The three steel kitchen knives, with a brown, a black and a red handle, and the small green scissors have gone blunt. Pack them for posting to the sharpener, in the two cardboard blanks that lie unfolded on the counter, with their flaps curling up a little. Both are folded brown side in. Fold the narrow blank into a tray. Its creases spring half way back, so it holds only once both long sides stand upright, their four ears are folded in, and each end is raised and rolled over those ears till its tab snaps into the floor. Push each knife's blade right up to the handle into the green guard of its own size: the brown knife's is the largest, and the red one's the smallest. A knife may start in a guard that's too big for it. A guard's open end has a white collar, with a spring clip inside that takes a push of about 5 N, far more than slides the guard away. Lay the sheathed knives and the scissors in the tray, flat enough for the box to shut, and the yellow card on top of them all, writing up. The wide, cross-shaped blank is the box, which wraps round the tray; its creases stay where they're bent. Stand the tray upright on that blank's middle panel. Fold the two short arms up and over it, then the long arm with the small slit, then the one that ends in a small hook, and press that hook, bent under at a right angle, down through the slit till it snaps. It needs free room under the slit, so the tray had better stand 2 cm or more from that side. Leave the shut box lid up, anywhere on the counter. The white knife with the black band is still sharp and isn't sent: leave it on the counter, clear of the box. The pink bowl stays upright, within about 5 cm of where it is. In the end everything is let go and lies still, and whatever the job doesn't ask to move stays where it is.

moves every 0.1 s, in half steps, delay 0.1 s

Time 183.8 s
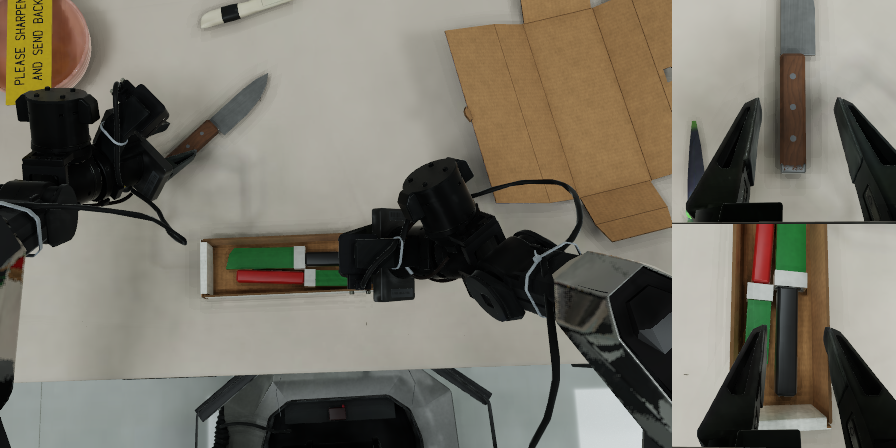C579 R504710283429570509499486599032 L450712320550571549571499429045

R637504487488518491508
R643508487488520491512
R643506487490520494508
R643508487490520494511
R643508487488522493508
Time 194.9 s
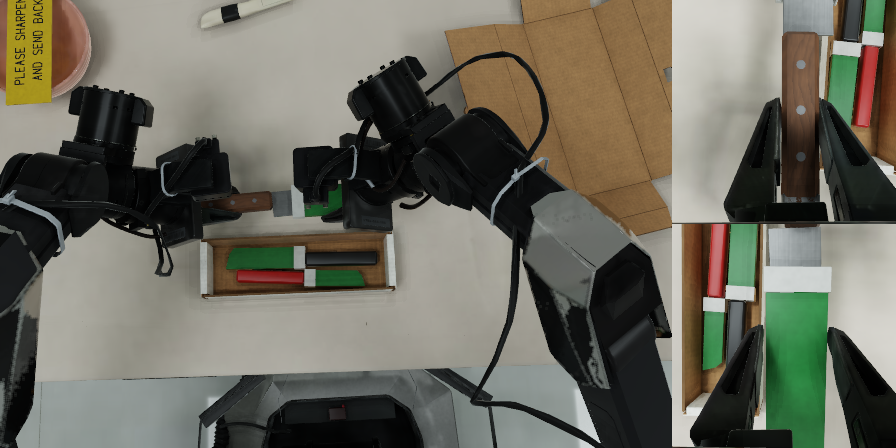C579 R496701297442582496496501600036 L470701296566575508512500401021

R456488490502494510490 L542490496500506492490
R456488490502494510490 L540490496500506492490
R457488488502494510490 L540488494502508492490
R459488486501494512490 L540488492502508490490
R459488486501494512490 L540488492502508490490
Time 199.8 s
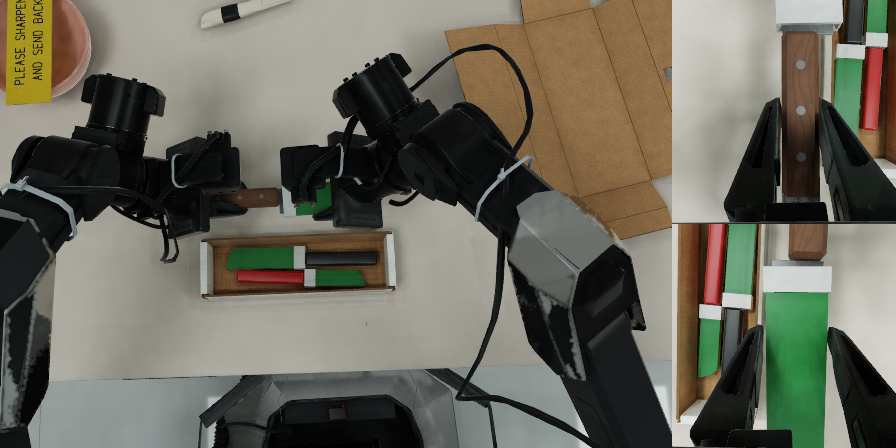C579 R493701298444582495493501600036 L472702298565576504507500400021

hold
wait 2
R496500500 L506500500
R492500500 L508500500
R494498500 L506500500
R494500500 L504500500
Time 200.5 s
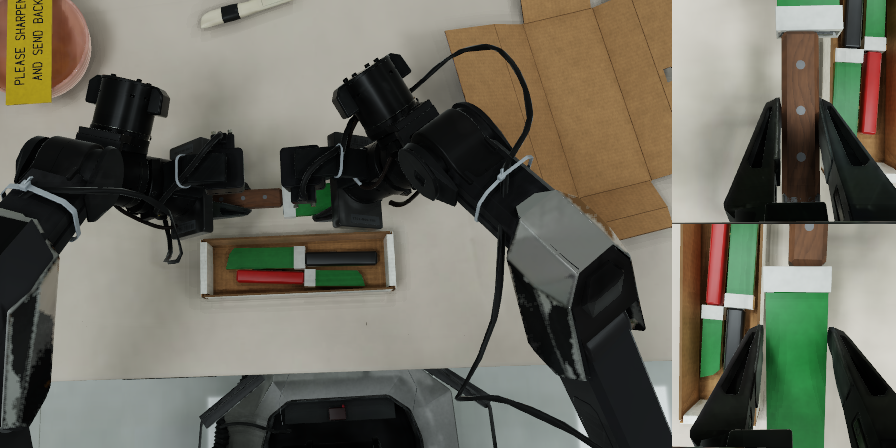C579 R493701298444582495494502600036 L473702298565576504507499400021

R494500500
R494500498
R494500498
R494500500
R494498498 L504498500
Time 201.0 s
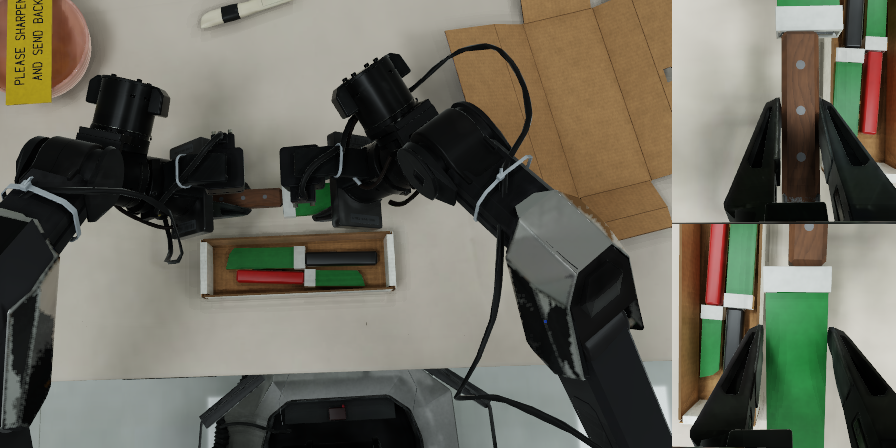C579 R493702298444583495494502600036 L473702298565576504507500400021

R494498498
R494498498
R494498498
R496500498
R496500498
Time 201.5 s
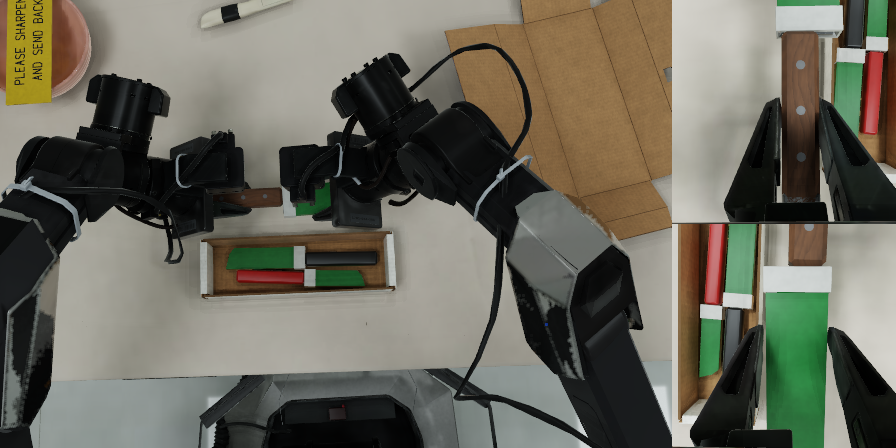C579 R493702298444583495494502600036 L473702298565576504507500400021

R494500498
R496498498500498502520
R496498498500498502520
R506502500498500498513 L494502500
R518508507498504496500 L480506507498496504490
R514508507 L480506507498496504490
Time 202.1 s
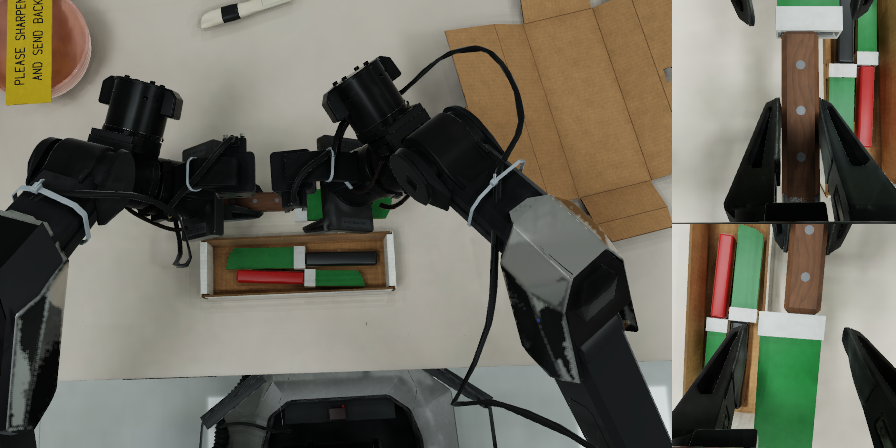C579 R491700297442581495492501600054 L476701297567575503504500400021

R510504502 L490504503
R506498500 L496502500
R504498502
hold
R532472504
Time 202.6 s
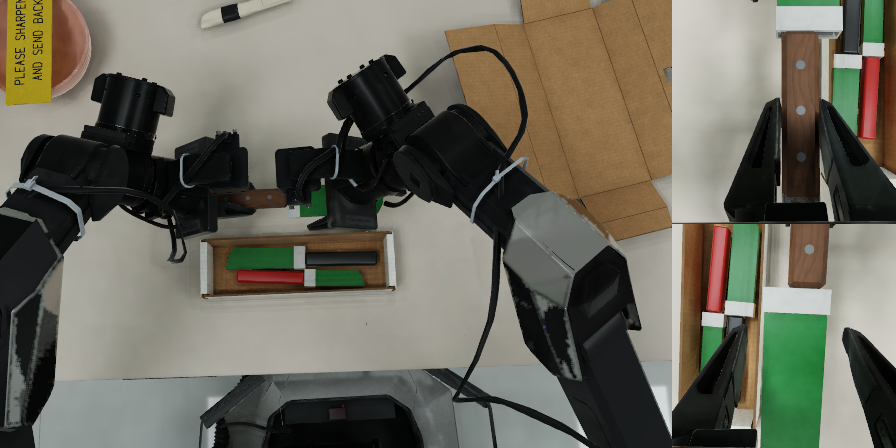C579 R492701297442582495493501600054 L474701298566575503506499400021

R560446505
R592448503502508504500 L500518466502500502490
R606468497502514510500 L497536430500502504490
R625494484500518510500 L497542404496502504490
R633508481499520512500 L501542404498502504490
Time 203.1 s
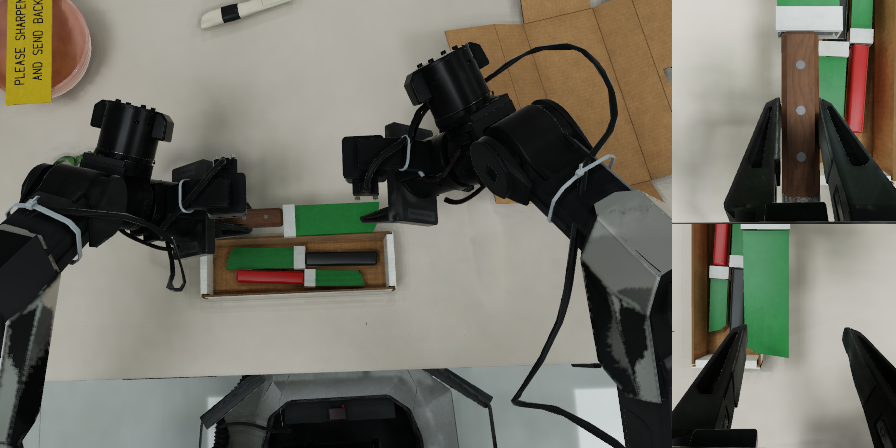C579 R510694298439580499498500600054 L473706290564577504506501400021

R633512479501520512500 L501524440
R633512481501522512500 L501506474
R631512480499522514500 L504496502
R631512482499520514500 L502494502
R581510488500514508500 L502496500
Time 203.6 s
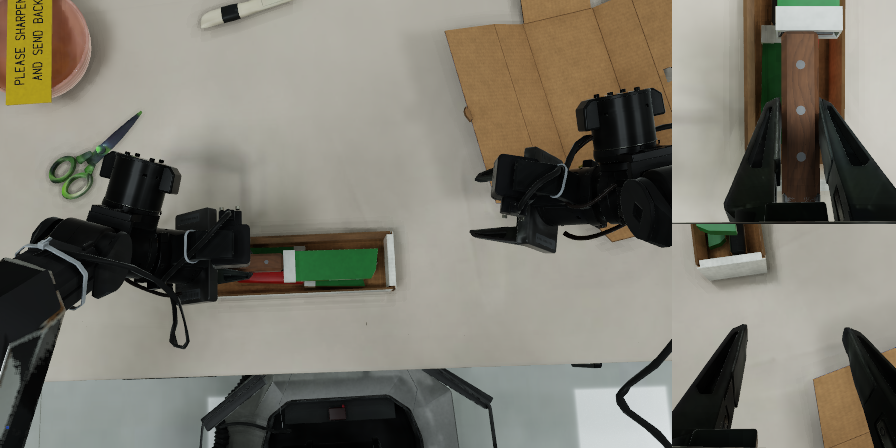C579 R542697294431572511515499599054 L473711280563578502505499400021

R528504495498508502500 L502496500
R496498498
R496498500
R496500498
R496500498
R496500500
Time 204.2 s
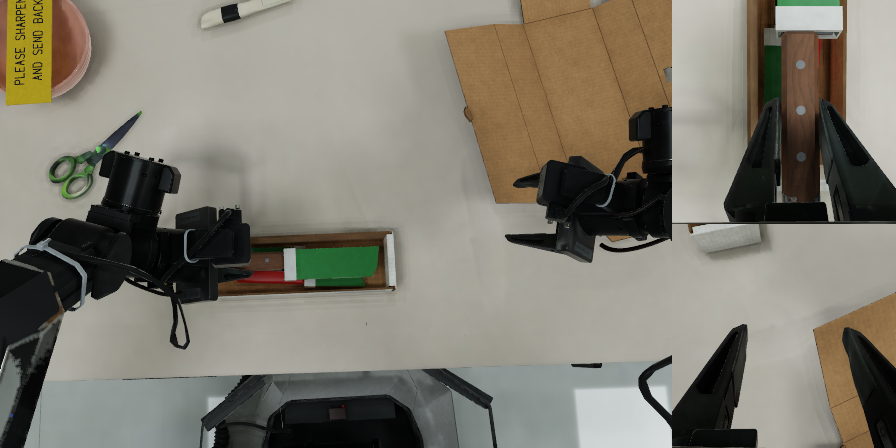C579 R550698293430570514520500598054 L473710281563578503505500400021

hold
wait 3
L498518502
L496534504498500502490
L496530502
L506524498
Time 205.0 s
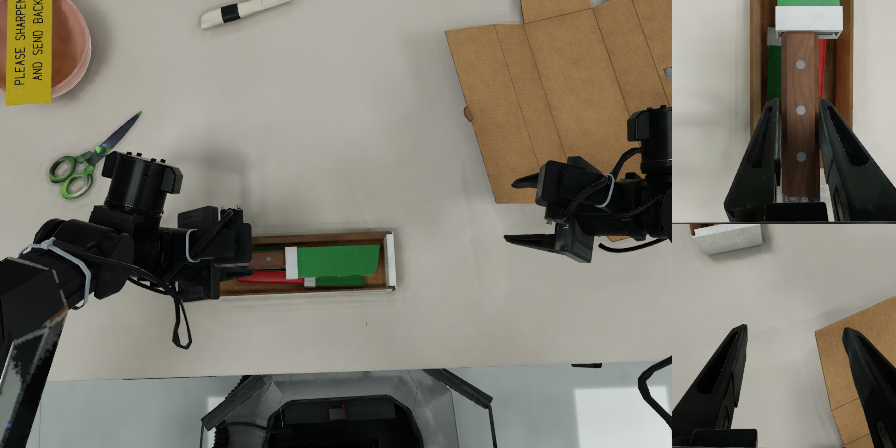C579 R549698293430570514519500598054 L473713281563578503505500400021

L518514501
L516508503
L510512500500502496490
L506518500500500492490
L504516500500500492490
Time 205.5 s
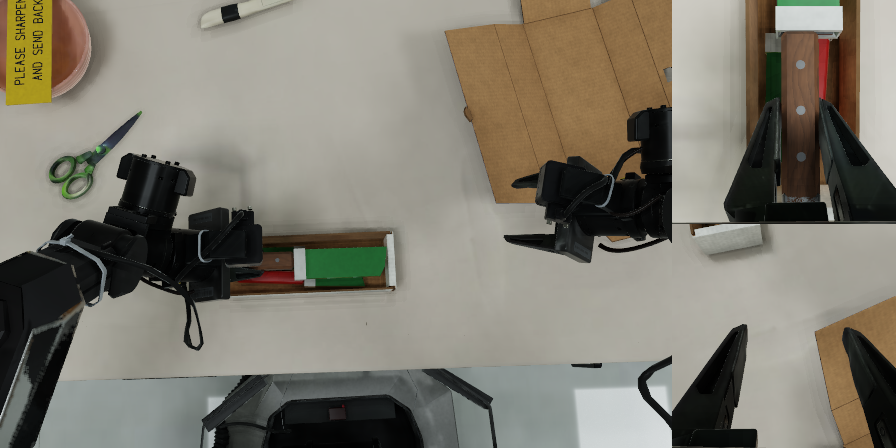C579 R549698293430570514519500598054 L476715281564577504505501400021

L498520496496500494490
L496518498498500492490
L496520500498500492490
L496520500498500492490
L496516500500500494490
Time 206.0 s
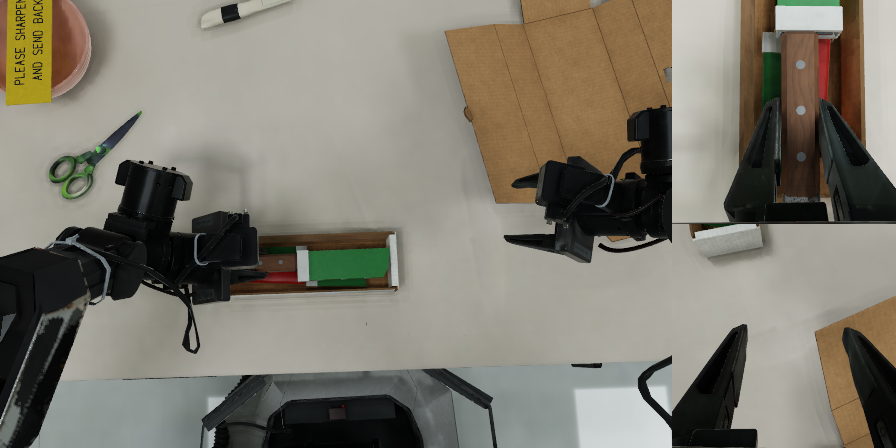C579 R549698293430570514519500598054 L477718281569572503505500400021

L496510498
L498506498
hold
hold
hold
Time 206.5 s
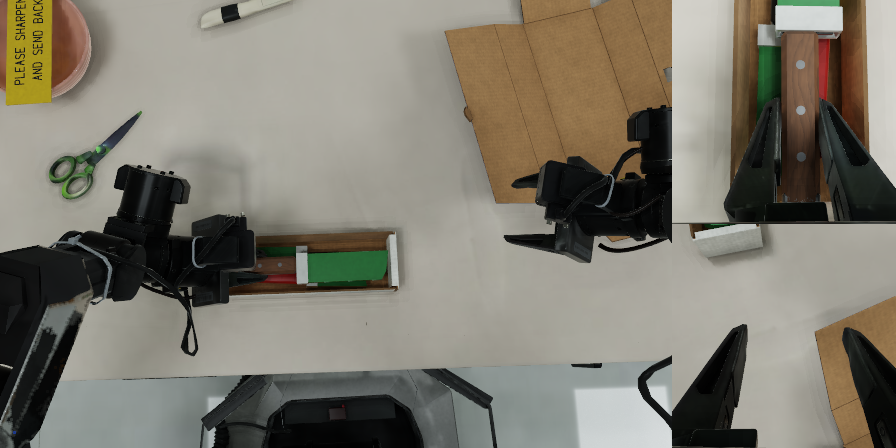C579 R549698293430570514519500598055 L476720281570571503505499400021

hold
hold
hold
hold
L500500500500500500514
L500500500500500500512
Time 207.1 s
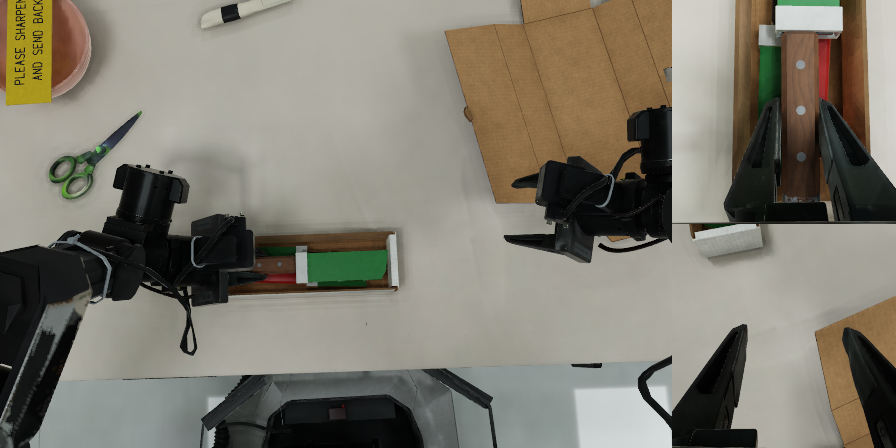C579 R549698293430570514519500598055 L476720281571571503505499400021

L498500500500500500509
hold
hold
hold
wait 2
L500462500
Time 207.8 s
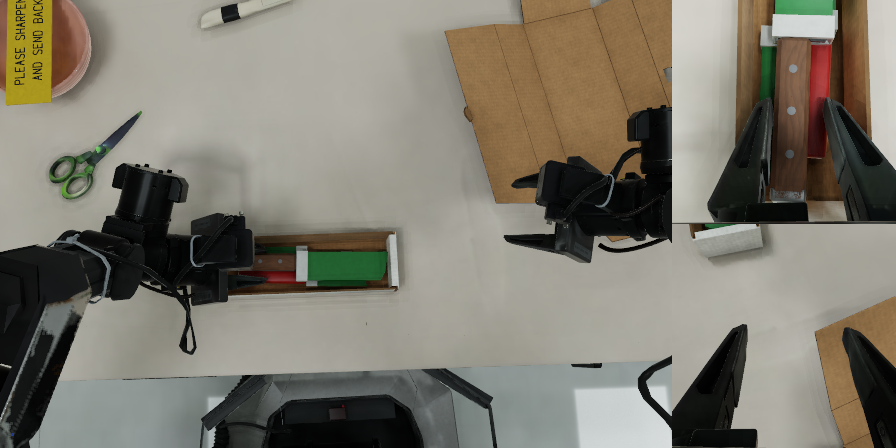C579 R549698293430570514519500598055 L476720281571570503505500400031

L498424502
L468426530502486504505
L439452553502474506505
L404488569496464510510
L390504577493458512508
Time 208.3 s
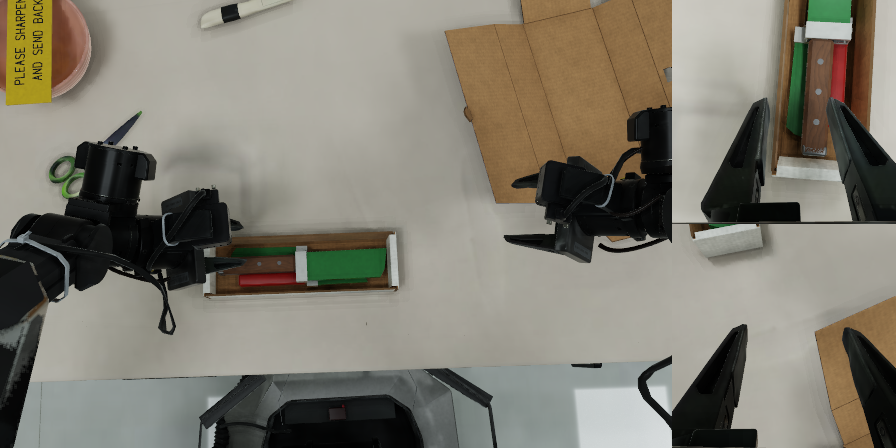C579 R549698293430570514519500598055 L468709287568573510515499401037

L386510584496454510511
L386510582496456508507
L386512582498456506510
L384510584500456506507
L384512582500456504511
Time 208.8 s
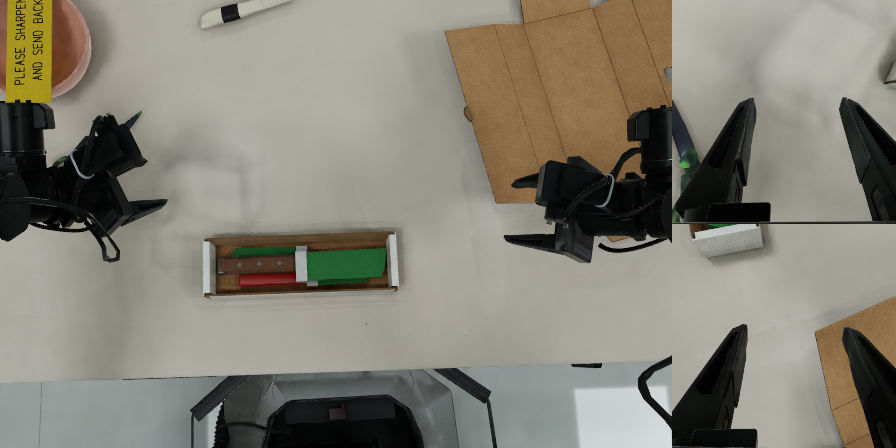C579 R549698293430570514519500598055 L440710307555578531551498414053

L386510582500454504507
L432508549500474502500
L477504517500492500500
hold
L506500498
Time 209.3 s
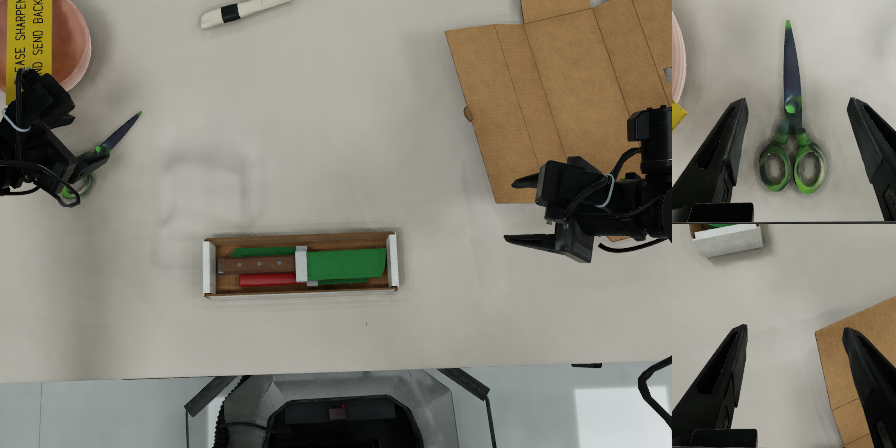C579 R549698293430570514519500598055 L422712320544579543570500429062

L504500498
L504500498
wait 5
L500528504
L498556508502498500500
L498566506
L500562498
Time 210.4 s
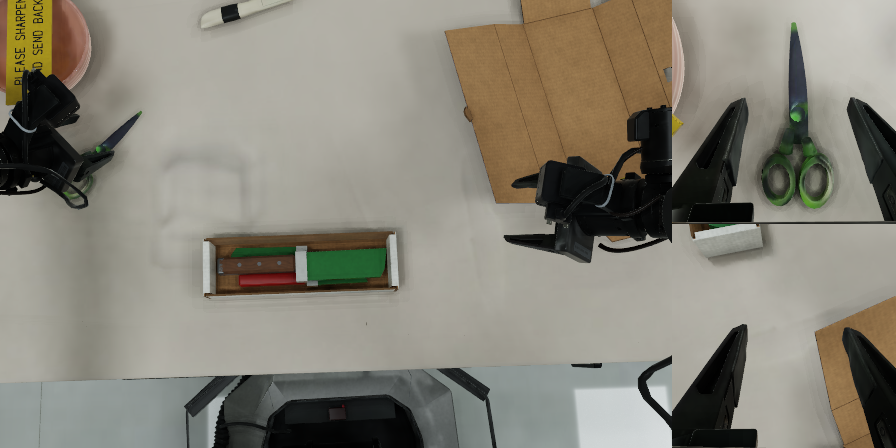C579 R549698293430570514519500598055 L422717321544578545571501430062

L500542500
L500536500
L498520502500498500469
L498510500500498500469
L498504500500500502482
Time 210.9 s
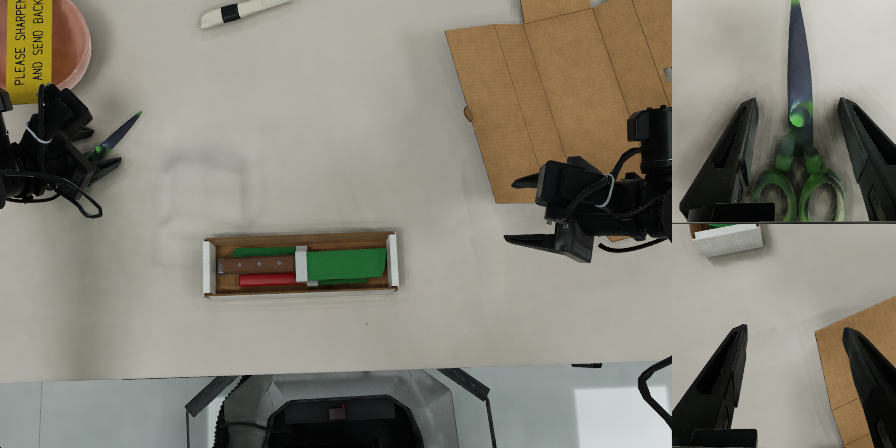C579 R549698293430570514519500598055 L422725321544578544571500430042

hold
hold
hold
L498504500498500502464
hold
L500504498
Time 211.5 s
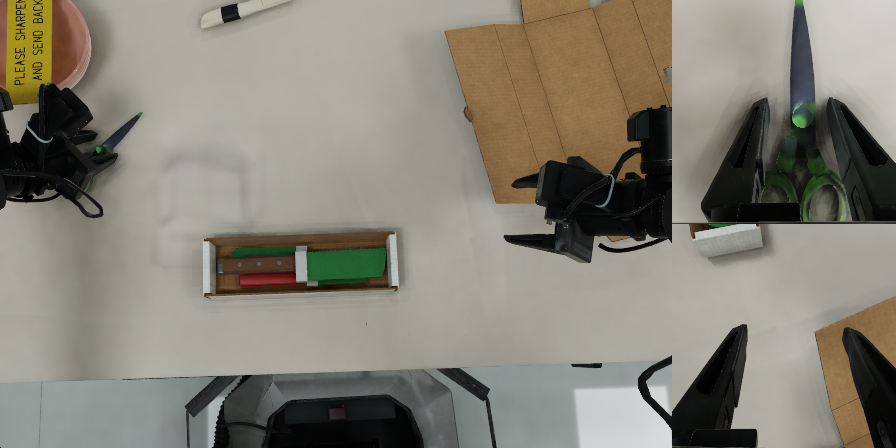C579 R549698293430570514519500598055 L422725321543578544572500430035

hold
hold
L500478500
L498452500
L517432489502506500490
L533416488506512500490
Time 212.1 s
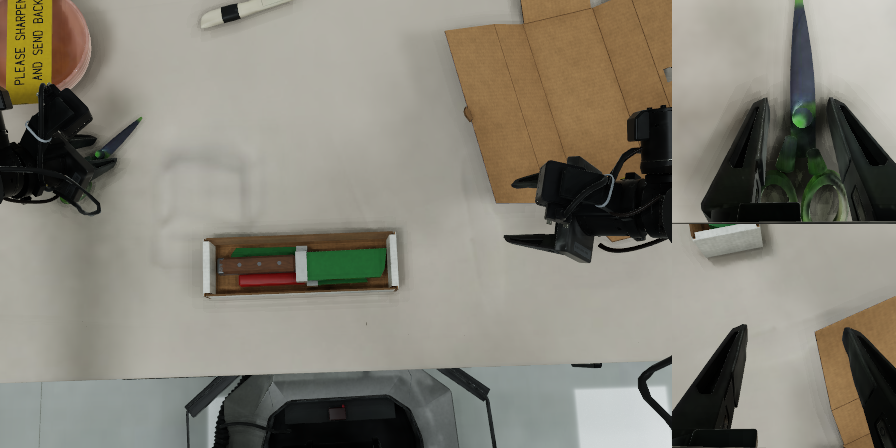C579 R549698293430570514519500598055 L422723319543581541571497430035

L574436464504524500490
L607466441502536502490
L626484426500542502490
L624486424500540500490
L620484426500540498490
